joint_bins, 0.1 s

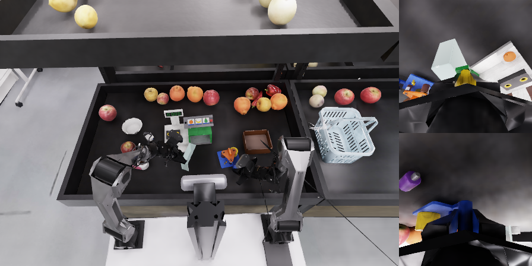R joints -2 124 -25 -53 -50 -4, 292 -175 45, 46 58 -67, -79 62 -1, 21. L joints -26 107 -53 -30 18 42, 344 99 123, 33 -32 -89, 66 75 -3, 16. Camera -160 -4 1084, 54 0 -84, -3 -100 -2

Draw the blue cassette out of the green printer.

128 130 127 128 127 127 0 123 129 128 132 125 120 37
